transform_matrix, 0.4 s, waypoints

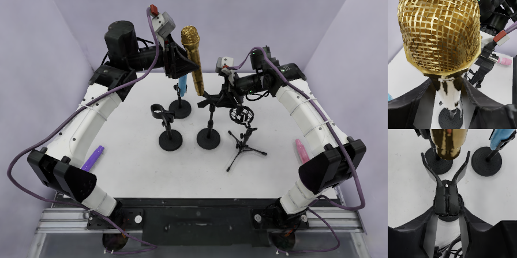R 345 -74 291, 16 83 -53, 98 -18 2, 29. L 364 14 445, 30 -95 -5, -95 -30 10, 33. Camera -112 11 858, 52 0 -86, 0 -100 0
right matrix: 0.081 0.984 0.161 0.345 0.522 -0.179 0.834 -0.074 0.849 0.017 -0.528 0.291; gripper: 0.029
left matrix: 0.112 -0.947 0.301 0.364 -0.013 -0.305 -0.952 0.014 0.994 0.103 -0.046 0.445; gripper: 0.033

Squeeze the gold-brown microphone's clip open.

right matrix: 0.086 0.981 0.173 0.347 0.526 -0.192 0.828 -0.076 0.846 0.020 -0.533 0.290; gripper: 0.000
left matrix: 0.080 -0.944 0.320 0.358 0.003 -0.321 -0.947 0.020 0.997 0.076 -0.023 0.477; gripper: 0.000
